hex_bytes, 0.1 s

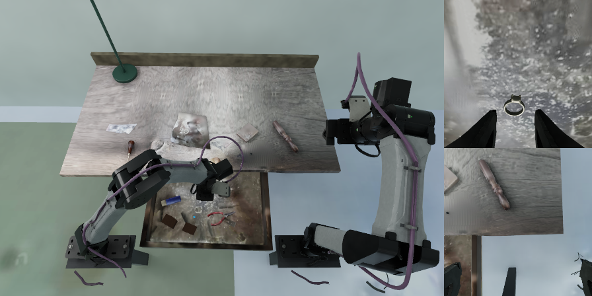R 358 579 357, 1 90 45, 100 -1 0, 90. L -51 955 297, -5 100 3, -4 2 -100, 30. Camera 877, 2 88 47, 100 -2 0

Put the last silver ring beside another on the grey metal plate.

8008008008008008000008027FF829808806805AC5
